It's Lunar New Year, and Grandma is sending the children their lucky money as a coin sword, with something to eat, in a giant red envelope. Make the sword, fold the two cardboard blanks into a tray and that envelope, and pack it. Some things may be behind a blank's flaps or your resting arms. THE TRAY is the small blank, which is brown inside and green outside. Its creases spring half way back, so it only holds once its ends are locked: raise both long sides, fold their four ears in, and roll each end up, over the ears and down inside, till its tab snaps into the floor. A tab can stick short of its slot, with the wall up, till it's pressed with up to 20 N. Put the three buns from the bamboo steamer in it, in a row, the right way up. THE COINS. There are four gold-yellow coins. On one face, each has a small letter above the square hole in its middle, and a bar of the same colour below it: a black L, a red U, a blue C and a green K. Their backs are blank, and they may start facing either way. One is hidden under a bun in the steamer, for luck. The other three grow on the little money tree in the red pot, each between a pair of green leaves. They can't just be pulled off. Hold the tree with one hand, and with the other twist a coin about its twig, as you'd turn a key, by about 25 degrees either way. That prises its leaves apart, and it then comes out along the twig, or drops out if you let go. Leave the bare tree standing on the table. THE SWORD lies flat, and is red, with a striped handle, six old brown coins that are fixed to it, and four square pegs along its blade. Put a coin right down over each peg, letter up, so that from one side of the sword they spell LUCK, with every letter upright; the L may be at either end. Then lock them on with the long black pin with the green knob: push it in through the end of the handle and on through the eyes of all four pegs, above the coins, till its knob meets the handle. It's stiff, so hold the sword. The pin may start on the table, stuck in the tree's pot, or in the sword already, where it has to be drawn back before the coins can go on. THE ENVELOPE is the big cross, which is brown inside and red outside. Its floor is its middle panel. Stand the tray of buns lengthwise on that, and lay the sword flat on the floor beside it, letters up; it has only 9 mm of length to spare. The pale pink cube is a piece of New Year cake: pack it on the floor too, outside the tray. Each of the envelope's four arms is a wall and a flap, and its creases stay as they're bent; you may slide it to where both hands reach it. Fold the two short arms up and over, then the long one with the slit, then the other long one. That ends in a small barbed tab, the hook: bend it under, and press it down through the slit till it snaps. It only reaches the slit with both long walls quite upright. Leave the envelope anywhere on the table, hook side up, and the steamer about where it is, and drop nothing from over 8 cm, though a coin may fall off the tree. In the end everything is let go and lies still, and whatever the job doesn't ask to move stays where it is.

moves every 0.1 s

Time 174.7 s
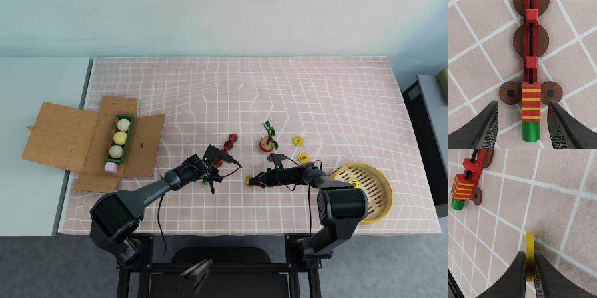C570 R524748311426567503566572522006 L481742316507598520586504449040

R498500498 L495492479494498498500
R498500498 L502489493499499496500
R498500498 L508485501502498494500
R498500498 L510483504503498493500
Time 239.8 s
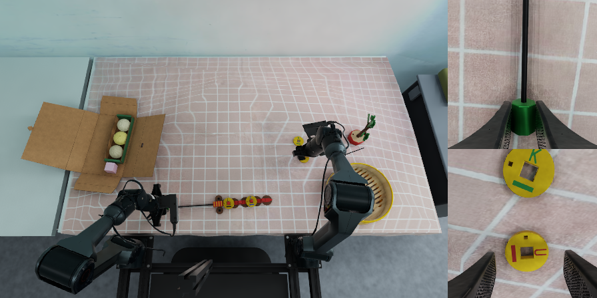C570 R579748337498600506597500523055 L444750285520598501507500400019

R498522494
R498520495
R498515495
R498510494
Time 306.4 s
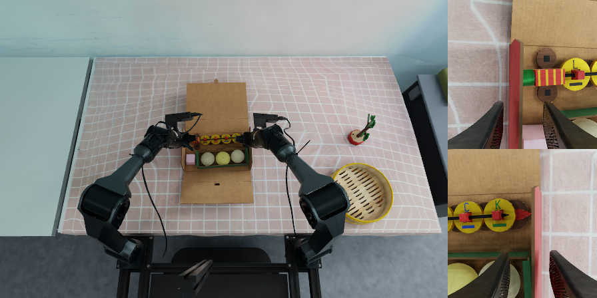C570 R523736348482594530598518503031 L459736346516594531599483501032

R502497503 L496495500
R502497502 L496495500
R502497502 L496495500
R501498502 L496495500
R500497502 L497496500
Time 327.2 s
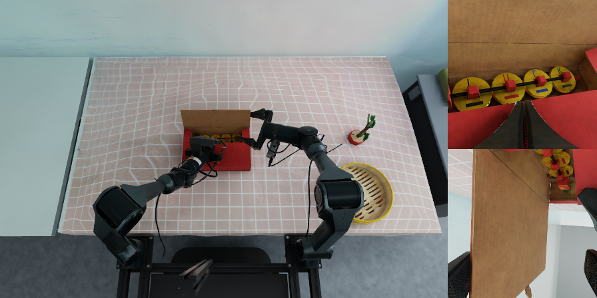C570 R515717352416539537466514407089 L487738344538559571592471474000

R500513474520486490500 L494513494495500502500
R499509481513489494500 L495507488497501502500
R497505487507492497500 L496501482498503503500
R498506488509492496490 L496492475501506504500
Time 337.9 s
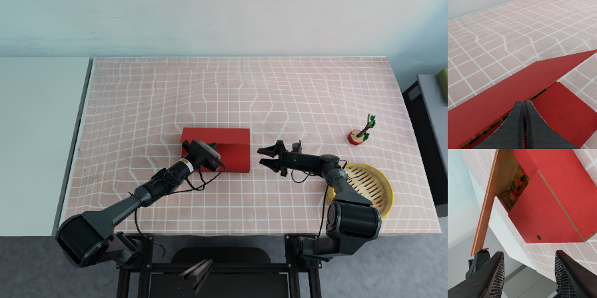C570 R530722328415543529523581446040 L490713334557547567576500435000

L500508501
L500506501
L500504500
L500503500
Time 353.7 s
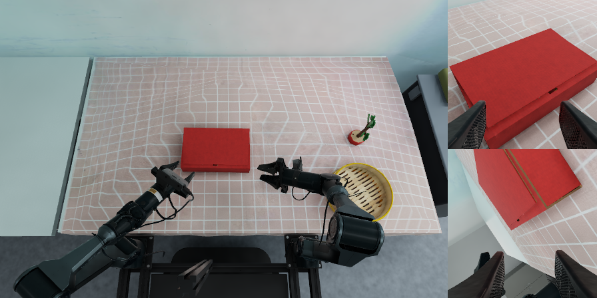C570 R530726314415543529523581446040 L466715313552546572581500441060

L500483505505499497500
L500483505505499497500
L500483505505499497500
L500482506505499496500
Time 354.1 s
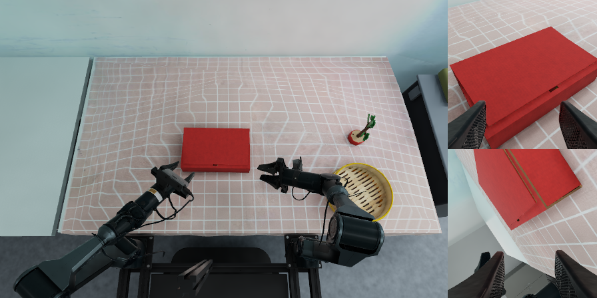C570 R530726314415543529523581446040 L466716313552547572581500441060

L500482506505499496500
L501482505505499496500
L501482505506499496500
L500482506506499497500
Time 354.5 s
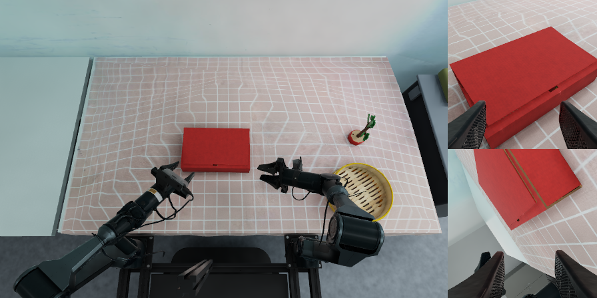C570 R530726314415543529523581446040 L466716313552547572581500442060

L500481506506499496500
L500481506506499496500
L501481505506499496500
L501482505506499496500
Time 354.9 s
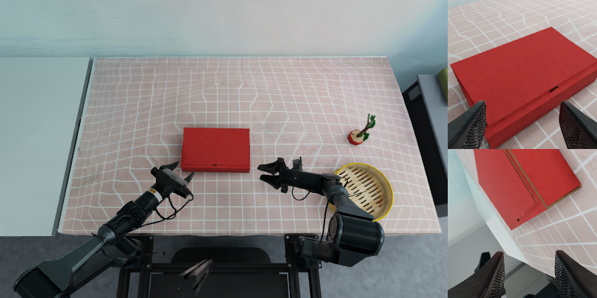C570 R530726314415543529523581446040 L465716313552547572581500442060

L501482506506499496500
L501482506506499496500
L501482505505499496500
L501482505506499496500
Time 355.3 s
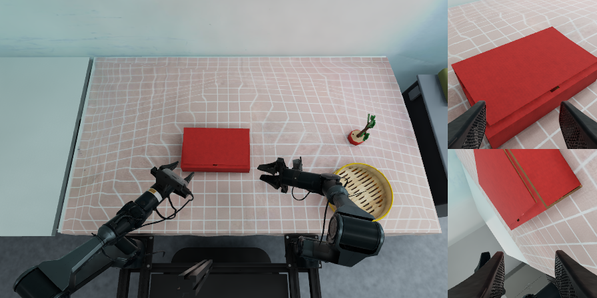C570 R530726314415543529523581446040 L465716313551547572581500442060

L501482505506499496500
L501482505506500496500
L502482505506500496500
L502481505505500496500
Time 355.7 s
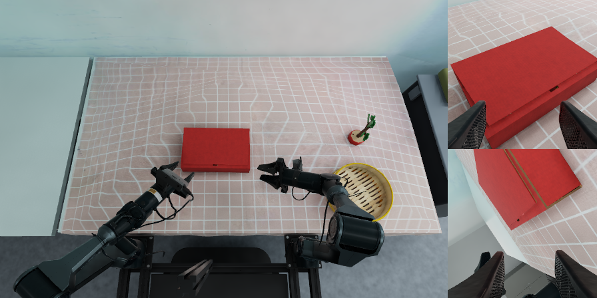C570 R530726314415543529523581446040 L465716313552547572581500442060

L501481505506500496500
L501482506506499496500
L501481506506499496500
L501481506506499496500
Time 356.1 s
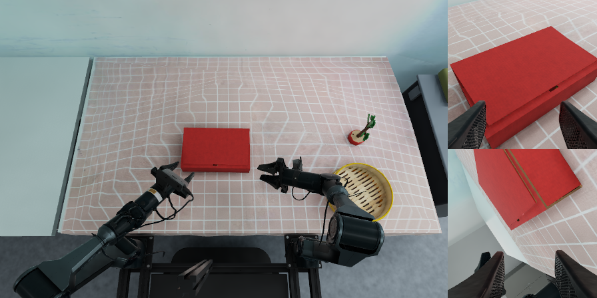C570 R530726314415543529523581446040 L465716313552547571581500441060

L501481506506499496500
L501482506506499496500
L501482506506499496500
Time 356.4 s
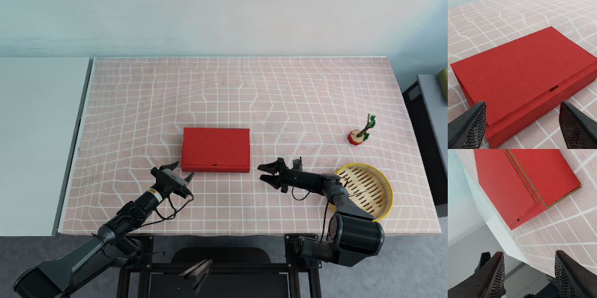C570 R530726314415543529523581446040 L465716313552547572581500441060

done
